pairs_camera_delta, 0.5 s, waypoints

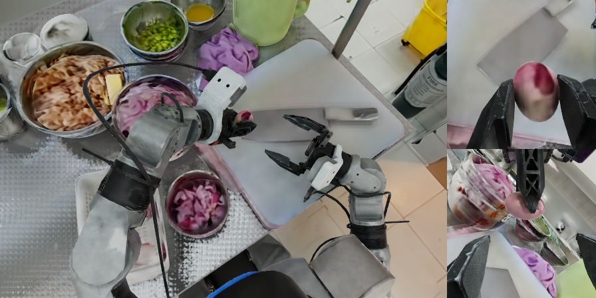R 101 -23 522, -90 -43 7, 36 -82 -44, 70. L 39 -50 524, 67 -11 73, 65 55 -51, 32. Camera 618, 0 -37 -93

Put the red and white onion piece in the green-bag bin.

R: position x=-71 y=-27 z=+1 rotation rx=-16.1 ry=-6.0 rz=-6.0 grip=-1 | L: position x=-2 y=-1 z=-1 rotation rx=+0.5 ry=-0.4 rz=+0.0 grip=-7
